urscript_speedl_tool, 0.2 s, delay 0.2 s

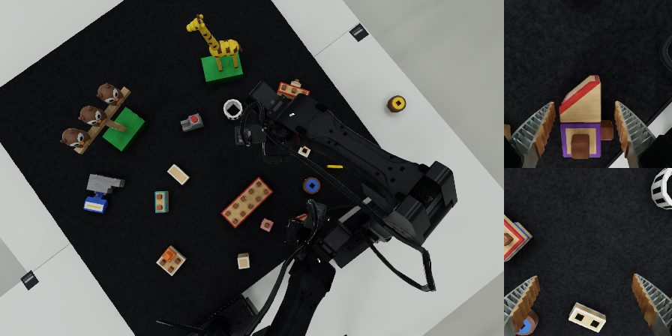R 46 710 112, -18 98 -6, -5 5 100, 83. L 151 798 -125, 5 97 24, 96 2 -29, 52. Camera 833, 0 100 6, 100 0 0

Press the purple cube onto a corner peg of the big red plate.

speedl(in_tool([-0.001, 0.137, -0.073, -0.06, -0.06, 0.23]), a=5) # right
rq_move(19) # right
speedl(in_tool([0.000, 0.000, 0.000, -0.02, 0.00, 0.00]), a=5) # left
rq_move(228) # left
